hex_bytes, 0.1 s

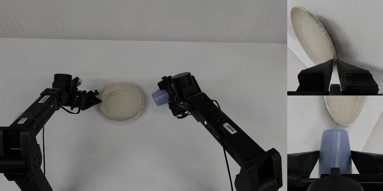R 80 773 425, -32 77 55, -46 -64 62, 72. L -200 838 427, 61 73 30, -76 65 -5, 7. Camera 881, -1 88 48, 100 1 0

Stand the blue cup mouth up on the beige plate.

84A82F80A76480865B6ED86D72C8AB82581481DFFF
